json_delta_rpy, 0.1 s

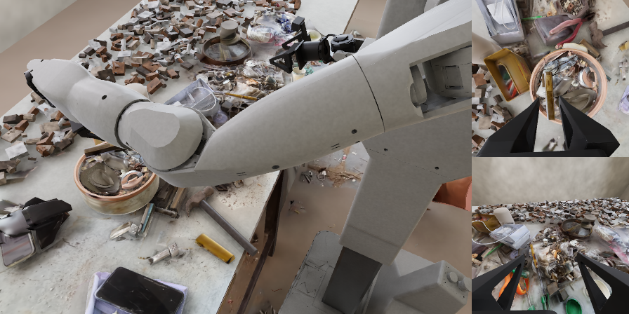R 452 -260 194, 93 -1 -36, -1 -100 1, 89. L 714 268 176, -20 -28 -94, -79 61 -1, 34. Camera 52 754 904, 32 -59 -74, -88 -48 0

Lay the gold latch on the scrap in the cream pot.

{"left": {"position": {"x": -15.4, "y": 2.7, "z": -3.0}, "rotation": {"roll": 0.3, "pitch": -0.4, "yaw": -2.3}, "grip": 0.40}}
